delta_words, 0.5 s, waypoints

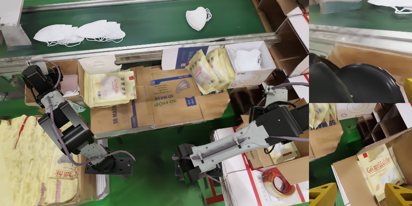R 367 634 241, 30 79 53, 95 -23 -20, 52. L -503 785 501, -49 43 76, 87 18 46, 93. Camera 967, 0 91 41, 100 0 0

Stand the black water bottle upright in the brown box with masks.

R right 0 tipaway 0 open 1 L right 5 down 3 near 7 tipnear 2 tipright 2 open 1
